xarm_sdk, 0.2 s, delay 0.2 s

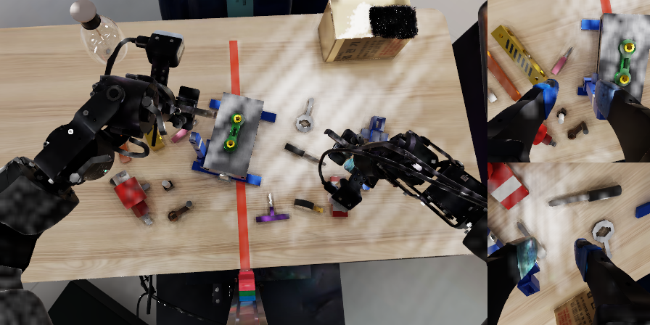R 300 -203 89, 25 20 -95, 54 78 31, 32. L 385 99 207, 38 -12 -92, -27 -96 1, 34. Camera 154 1 750, 22 -2 -98, -5 -100 1
right.set_servo_cartesian([300.4, -203.1, 89.2, 161.7, 4.8, 143.5])
right.set_gripper_position(290)
left.set_servo_cartesian([384.7, 99.4, 206.9, 179.5, -23.5, -15.4])
left.set_gripper_position(308)

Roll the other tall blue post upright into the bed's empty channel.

right.set_servo_cartesian([304.9, -248.8, 77.9, 169.5, 14.5, 152.9])
right.set_gripper_position(286)
left.set_servo_cartesian([384.9, 99.4, 207.0, 179.5, -23.6, -15.5])
left.set_gripper_position(307)
